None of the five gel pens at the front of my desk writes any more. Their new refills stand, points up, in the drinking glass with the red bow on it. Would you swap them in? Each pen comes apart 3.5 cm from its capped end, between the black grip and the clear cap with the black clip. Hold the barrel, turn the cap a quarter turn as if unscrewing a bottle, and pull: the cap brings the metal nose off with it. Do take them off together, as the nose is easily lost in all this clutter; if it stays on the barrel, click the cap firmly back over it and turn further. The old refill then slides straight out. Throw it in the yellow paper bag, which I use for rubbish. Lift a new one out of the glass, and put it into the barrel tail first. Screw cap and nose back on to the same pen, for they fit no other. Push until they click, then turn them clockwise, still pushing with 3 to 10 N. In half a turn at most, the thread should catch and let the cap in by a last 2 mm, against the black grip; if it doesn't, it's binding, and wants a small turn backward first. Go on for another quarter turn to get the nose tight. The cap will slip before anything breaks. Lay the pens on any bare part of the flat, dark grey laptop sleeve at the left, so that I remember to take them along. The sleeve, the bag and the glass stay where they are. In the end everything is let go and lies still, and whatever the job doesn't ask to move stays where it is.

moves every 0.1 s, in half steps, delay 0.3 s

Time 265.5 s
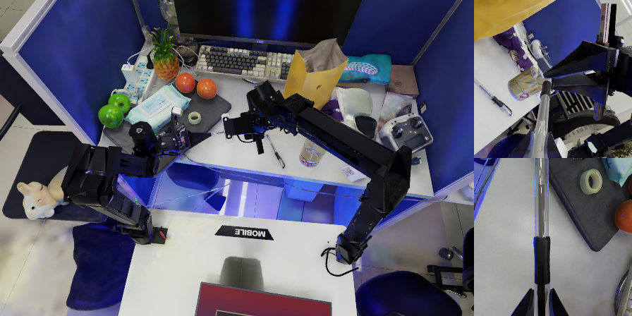C562 R505680371457583536478452585010 L483678365597499526517428433008

R462486475495486516490 L504504498541500511492
R462486475493486517490 L504504500510500505492
R462484475493486517490 L504504500
R462484475493486517490 L504504500
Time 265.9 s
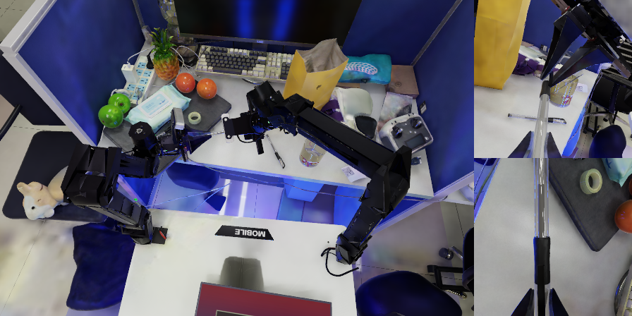C562 R505680371457583536478452585010 L483679365597499525524478405008

R462484475495484516490 L504504500
R462484475495484514490 L504504500
R462484475495484514490 L504504500
R460484473493484517490 L504504500545500512492
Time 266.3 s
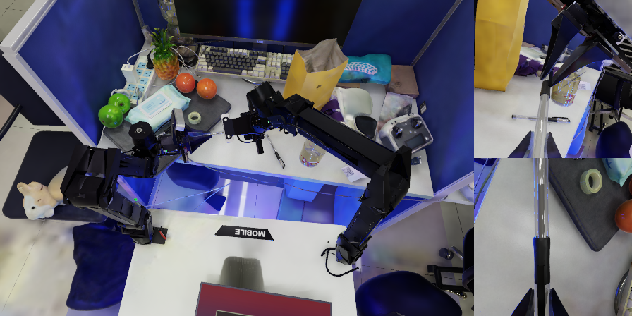C562 R505680371457583536478452585010 L483679365597500525524480405008

R460484473493484517490 L504504500592500524492
R458484473493484517490 L504504500621500532492
R458484473493484517490 L504502500631500535492
R459486471493484517490 L504502500633500535492
R459486471493484517490 L504502498633500535492
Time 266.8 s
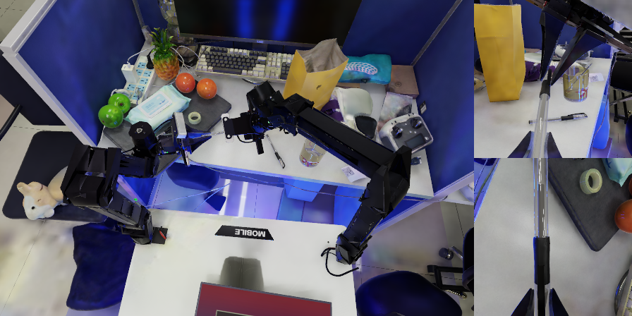C562 R505680371457583536478452585010 L483679365597500525524524406009

R459486471493484517490 L504502498633500535492
R459486471493484517490 L504502498633500535492
R459486471493484517490 L506502498588502523492
R459486471493484517490 L506502498541502511492
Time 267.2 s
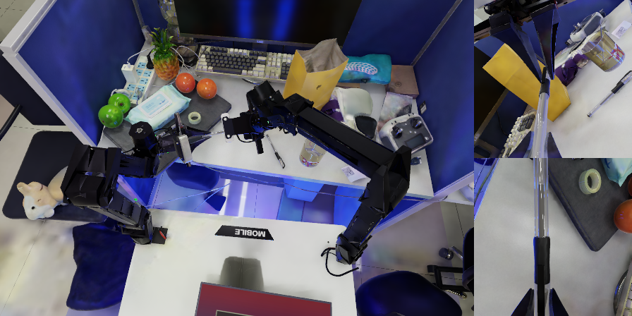C562 R505680371457583536478452585010 L483679366597501525514582445008

R459486471493484517490 L504502496512502503493
R459486471493484517491 L504502496
R459486471493484517491 L504502498
R459486471493484517491 L504502498
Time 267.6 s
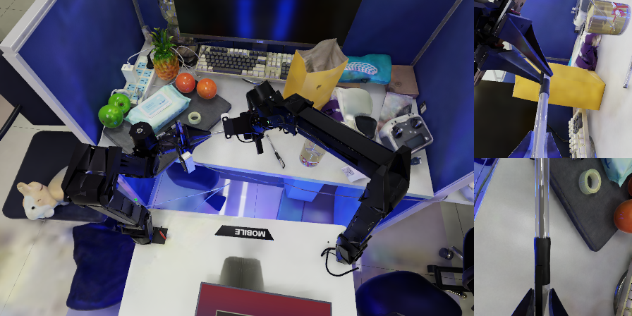C562 R505680371457583536478452585009 L483678367597501525502599489008

R459486471493484517491 L504502498
R461486471493484517491 L504502498
R481492486497492508515 L504502498
R500498498500500500515 L504502498
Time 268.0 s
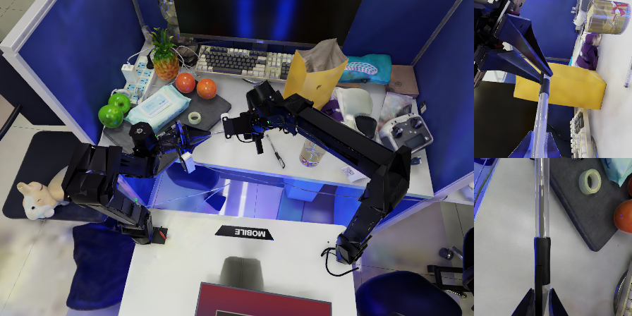C562 R505680371457583536478452585009 L483678367597500525502599490008

R520490498500500500512 L504502498457500490493
R559484509502506496500 L500502500416498479493
R575488504498516494500 L500502500389500473492
R572498496493524493500 L498502502381500470492
R562520493489536489500 L498500502379500470492
